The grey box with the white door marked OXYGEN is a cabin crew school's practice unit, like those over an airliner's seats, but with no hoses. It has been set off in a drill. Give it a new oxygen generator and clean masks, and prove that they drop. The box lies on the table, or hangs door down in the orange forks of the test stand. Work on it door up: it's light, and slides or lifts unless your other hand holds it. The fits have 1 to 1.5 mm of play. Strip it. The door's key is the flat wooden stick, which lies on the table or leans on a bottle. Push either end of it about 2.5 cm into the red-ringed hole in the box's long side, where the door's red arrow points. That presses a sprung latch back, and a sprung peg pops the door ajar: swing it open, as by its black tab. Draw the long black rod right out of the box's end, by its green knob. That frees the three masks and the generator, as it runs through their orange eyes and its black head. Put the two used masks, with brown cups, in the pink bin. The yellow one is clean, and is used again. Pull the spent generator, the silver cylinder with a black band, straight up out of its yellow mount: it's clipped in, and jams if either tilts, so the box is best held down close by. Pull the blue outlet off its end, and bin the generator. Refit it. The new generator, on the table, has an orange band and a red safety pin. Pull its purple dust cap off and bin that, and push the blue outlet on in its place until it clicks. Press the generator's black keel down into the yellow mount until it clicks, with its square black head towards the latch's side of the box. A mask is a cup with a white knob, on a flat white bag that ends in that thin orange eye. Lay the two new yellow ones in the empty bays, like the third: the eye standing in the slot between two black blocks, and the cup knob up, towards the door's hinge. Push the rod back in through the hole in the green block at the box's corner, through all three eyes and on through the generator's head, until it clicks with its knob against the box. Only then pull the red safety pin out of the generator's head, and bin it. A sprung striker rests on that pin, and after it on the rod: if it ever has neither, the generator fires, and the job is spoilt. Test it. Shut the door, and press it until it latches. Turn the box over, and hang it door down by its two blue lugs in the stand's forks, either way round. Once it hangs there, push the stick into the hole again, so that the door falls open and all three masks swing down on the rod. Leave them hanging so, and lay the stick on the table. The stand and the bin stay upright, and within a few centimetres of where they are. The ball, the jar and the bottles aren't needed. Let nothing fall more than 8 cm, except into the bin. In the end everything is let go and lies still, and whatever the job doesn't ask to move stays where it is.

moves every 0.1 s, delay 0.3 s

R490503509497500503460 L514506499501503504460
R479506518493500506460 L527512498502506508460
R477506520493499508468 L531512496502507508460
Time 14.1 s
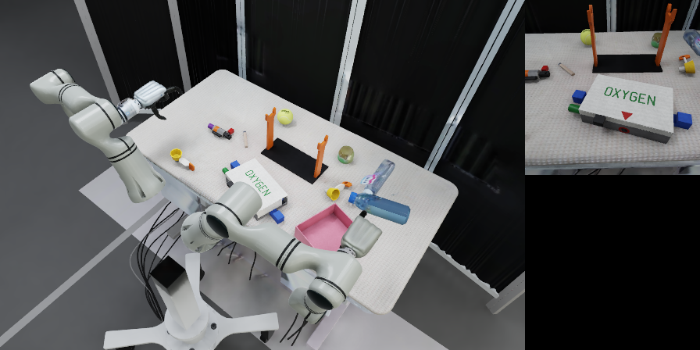C552 R577755395490576564555451567104e544687324 L423747527570571502556443560102e358684477

R478507519493499508484 L531513497502506508465
R477509520492499507500 L533514497502506509483
R477508520493499507500 L532512496501506508500
R478508519494500507500 L531512496501506508500
R477509520493500507500 L532514497502507509500
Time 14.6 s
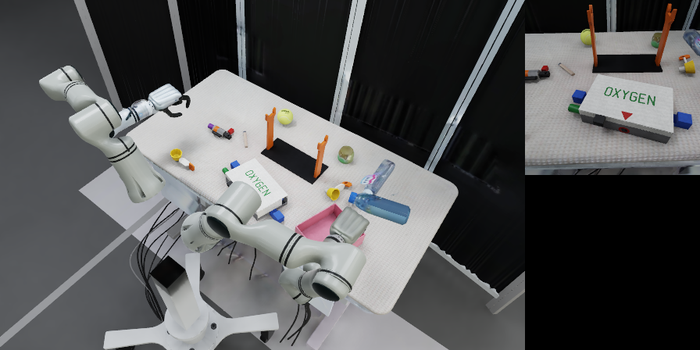C552 R568758402483581556559463572045e546683326 L433752526561579500567448553028e362684481

R478510520494500507500 L531512496502507508500
R479511520495500508500 L531512497502506508500
R477513520494501508500 L533513497502506508500
R478512520494500507500 L532512496501507508500
R479513520495501507500 L532513496502507508500
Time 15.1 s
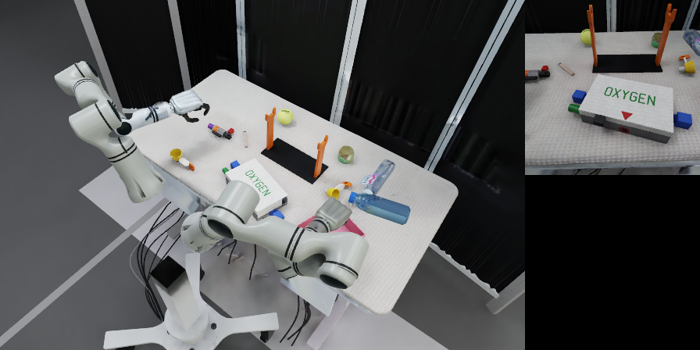C552 R556764413472585544562481576045e550685334 L451760524545589498582460541026e372684487

R480515520494502507500 L533513498503506509500
R479515519494501507500 L531513496501506508500
R479513518495501507500 L531512496501506508500
R478513517494503507500 L532514498503507509500
R479511515495503507500 L532512496502506508500
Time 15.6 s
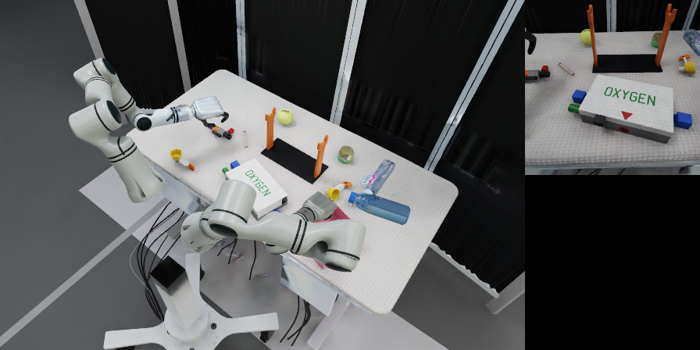C552 R545771422462586534565498576045e553693347 L467767523530595497591472529025e384685492

R479507511496503507500 L531512496502506509500
R480504507495504506500 L531513496502506509500
R480502506496504506500 L528511497502506507500
R487501504498502504500 L518507497501504504500
R491502501498502503500 L510510499500502503500
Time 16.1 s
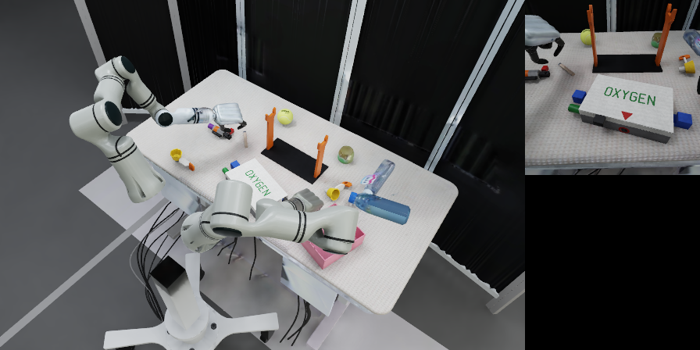C552 R536777428454584529567512573045e553700360 L480773522516599499597485519025e397685495

R492503500 L506514500
R491503499500501502500 L505515499500501502500
R493503499 L504512498
R495503499499501501500 L504509498
R496503499 L503508499500501501500
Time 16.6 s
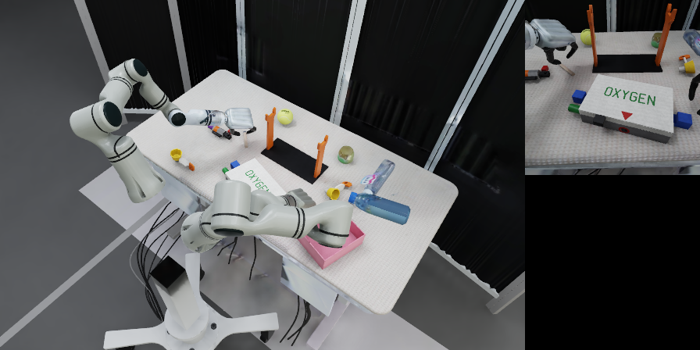C552 R528778430449581528570520569045e552704366 L489778521508600500599492513025e407688495

R496502500 L502508499
R496501500500501501500 L502508499
R496501499 L502508499501501501500
R498501499 L501505499
L501502499
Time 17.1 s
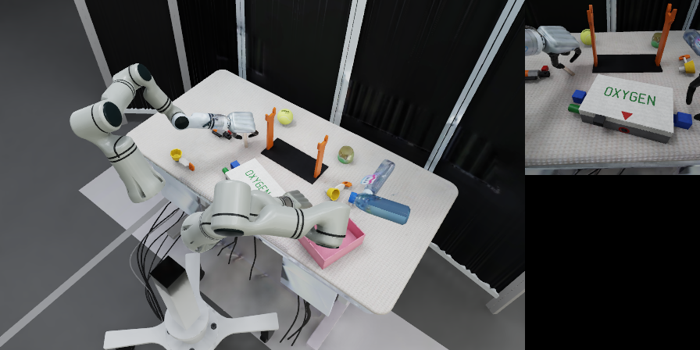C552 R526779429448581528570522567045e551707367 L491783521507600500599493512025e409691494

hold
hold
hold
hold
R498507501 L500506501
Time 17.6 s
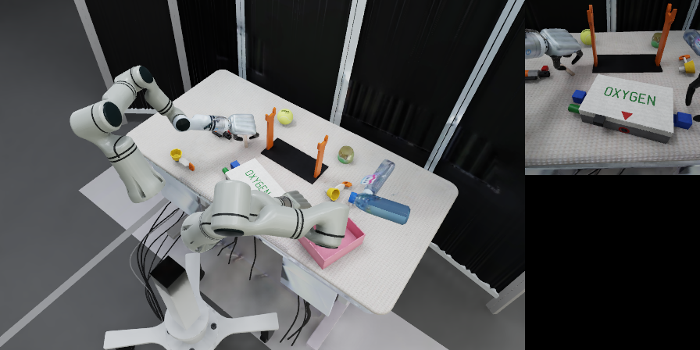C552 R525779429448580528571523567045e550708368 L492784521506600501599494511025e410693494

R496512502 L500510500
R495513502 L499511499
R497507502 L499507499
R498506501 L499506500
R498507501 L500506500
R497508501 L499506499
R498507501 L499506499
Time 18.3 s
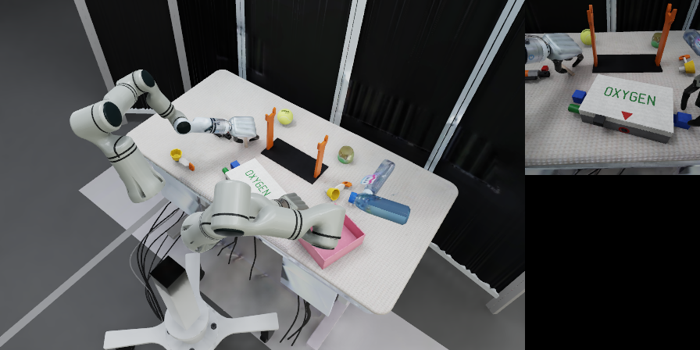C552 R524784430448580528571522567045e549711369 L492788521506600501599494511025e411696493

R498507501 L499506500
R498506501 L500505500
R499503500 L500503500
hold
hold
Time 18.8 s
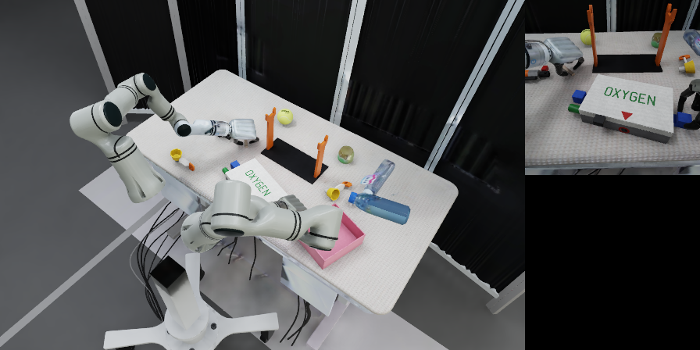C552 R523787431448580528571522567045e547713369 L492791521505600501599494511025e411698492

hold
R500501500500500500460 L499501500499500500476
R500501500500500500460 L499503500500500500476
R500500500500500500478 L499502501
R500500500500500500478 L500502499
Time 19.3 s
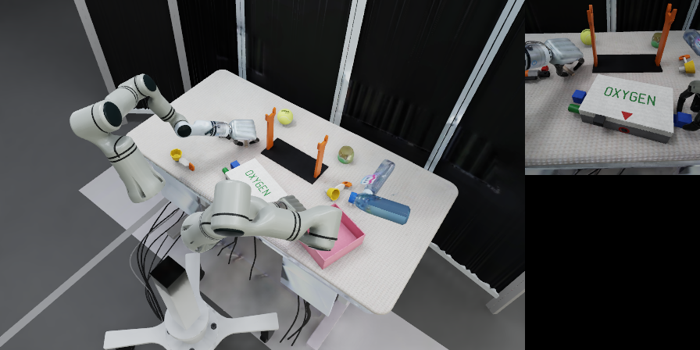C552 R522788431447580528571523567037e547713369 L492791521506600501599494511017e412699492

R500500500500500500478
hold
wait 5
L499484499
L499467499
L502472503
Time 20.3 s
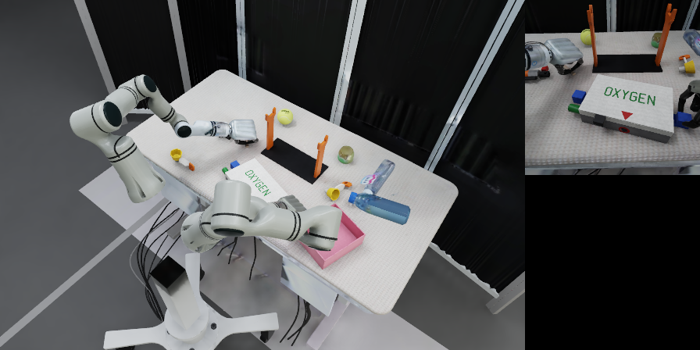C552 R522788431448580528571522567028e547713369 L492792521506600501599494511000e412698492

L503486506
L501496501
L501497501
L501497502
L501497502
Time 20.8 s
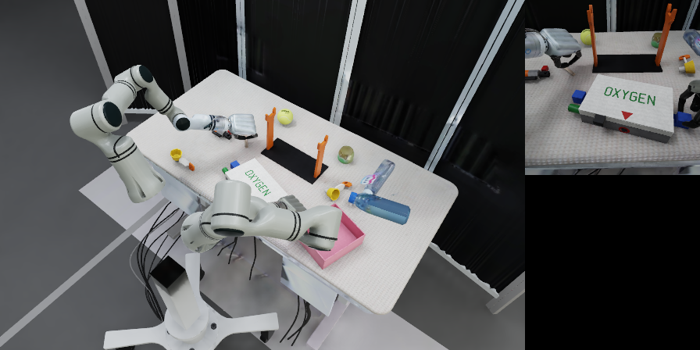C552 R522788431448580528571522567028e547713369 L491784521505600501599495511000e410692494

L502497502
L502497502
L501497502
L501497502
L501497502
L501497501
L501498501
L501498501500499499523
L501497501500499499523
L501498501500500500514
L502498501500500500505
L502497501
L501497502
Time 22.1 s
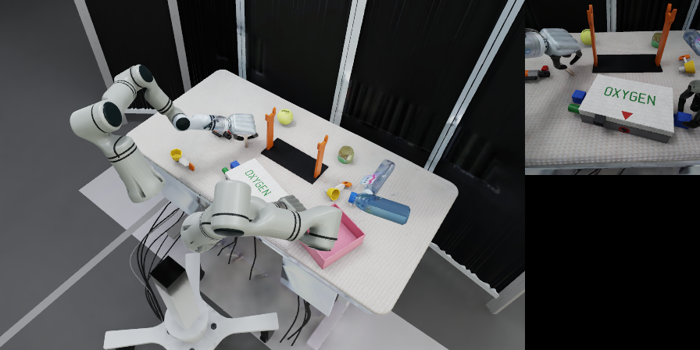C552 R523788431448580528571522567028e547713369 L491784520505600500599495511015e410692494

L501497502
L501503501500501502500
L501509500500502505500
L502510500500502504500
L501509500
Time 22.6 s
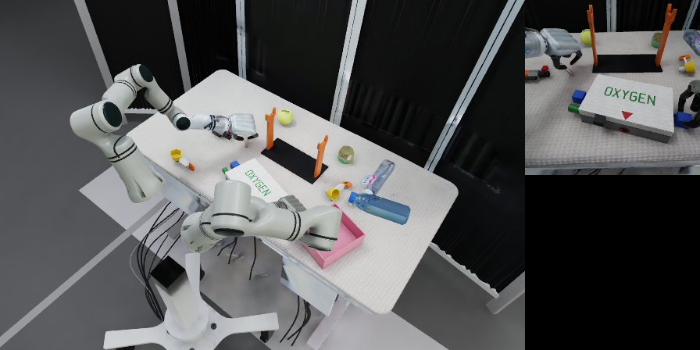C552 R523788431448580528571522567028e547713369 L491784520504600500599496511016e410691494

L501508501500501501500
L501504500
L500504500
L501504501
L501506500
